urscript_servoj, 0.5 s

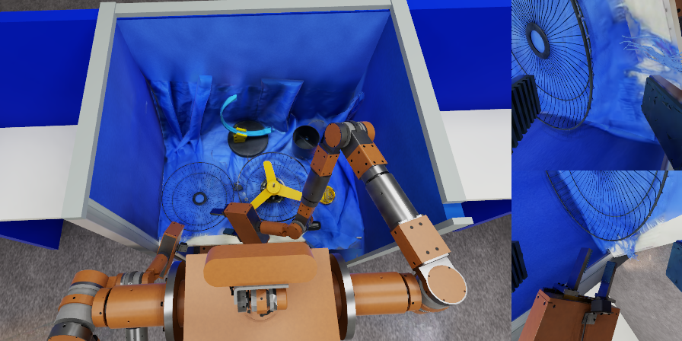R joints -9 107 110 108 -30 -60 72, 253 110 148, 26 79 -56, -54 -36 -76, 88. L joints 118 89 87 136 -9 -72 -64, 232 271 82, 59 -8 -80, -72 39 -57, 62. Camera -2 7 1238, 37 -2 -93, -5 -100 0
servoj([-0.1619, 1.8688, 1.9262, 1.8814, -0.5283, -1.0480, 1.2628]) # right
rq_move(0) # right
servoj([2.0650, 1.5468, 1.5114, 2.3798, -0.1541, -1.2580, -1.1218]) # left
rq_move(74) # left

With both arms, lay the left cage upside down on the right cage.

servoj([-0.2121, 1.8698, 1.9554, 1.8206, -0.4237, -0.9421, 1.2734]) # right
rq_move(73) # left
